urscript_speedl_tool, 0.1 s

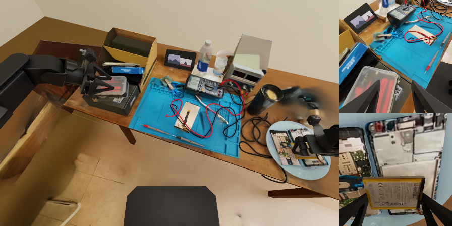R 529 566 160, 8 100 0, 100 -8 -4, 80. L -215 427 371, 75 61 25, 31 0 -95, 47. Base. Camera 600, 1 87 50, 100 -1 0

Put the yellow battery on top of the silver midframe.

speedl(in_tool([0.002, 0.017, -0.031, 0.02, 0.00, -0.33]), a=5) # right
rq_move(81) # right
speedl(in_tool([0.000, 0.000, 0.000, 0.00, 0.00, 0.00]), a=5) # left
rq_move(132) # left
set_base([0.000, 0.000, 0.00])
